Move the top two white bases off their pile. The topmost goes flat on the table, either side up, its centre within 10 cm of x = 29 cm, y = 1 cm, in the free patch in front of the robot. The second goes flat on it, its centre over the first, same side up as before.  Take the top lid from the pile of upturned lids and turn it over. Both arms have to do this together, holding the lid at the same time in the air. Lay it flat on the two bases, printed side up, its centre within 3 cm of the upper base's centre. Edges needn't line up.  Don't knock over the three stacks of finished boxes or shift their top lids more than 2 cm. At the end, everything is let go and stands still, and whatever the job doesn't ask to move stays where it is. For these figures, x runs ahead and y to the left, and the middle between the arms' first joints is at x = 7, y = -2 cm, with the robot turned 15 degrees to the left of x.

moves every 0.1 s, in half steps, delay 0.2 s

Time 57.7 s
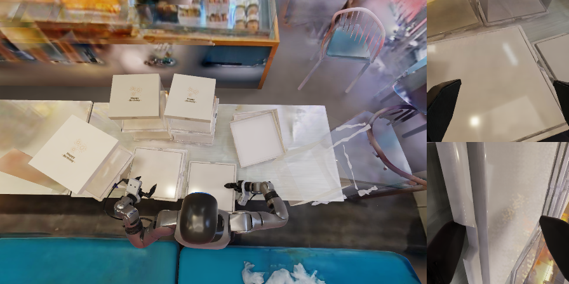C570 R524780287426567507434425506067e572726251 L428738290535557575591496460082e427737228

R540504496497504482500
R542504496498504486500
R530502496497504492500
R532502495497502492500
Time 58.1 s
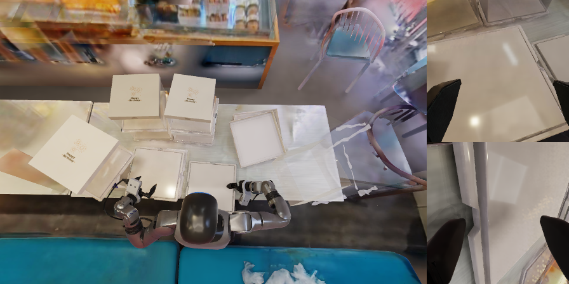C570 R529780286434575506426434507067e574723250 L428738290535557575591496460082e427737228

R536504495497502492500
R534488495499502492500
R526472496499502494500
R506448499499502492507
